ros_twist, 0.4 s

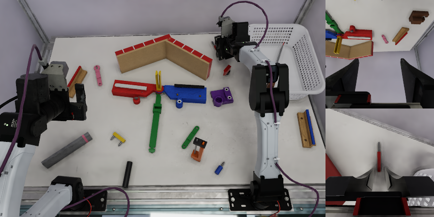R 621 -243 22, 72 25 -65, 35 -94 2, 34. L 226 285 249, 75 -7 -66, 9 100 0, 88. Camera -177 -14 929, 50 3 -87, 0 -100 -3

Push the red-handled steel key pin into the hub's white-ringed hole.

right_twist: {linear: {x: -0.004, y: 0.001, z: -0.002}, angular: {x: -0.03, y: 0.03, z: 0.00}}
right_gripper: {position: 0.033}
left_twist: {linear: {x: 0.000, y: 0.000, z: 0.000}, angular: {x: 0.00, y: 0.00, z: 0.00}}
left_gripper: {position: 0.088}
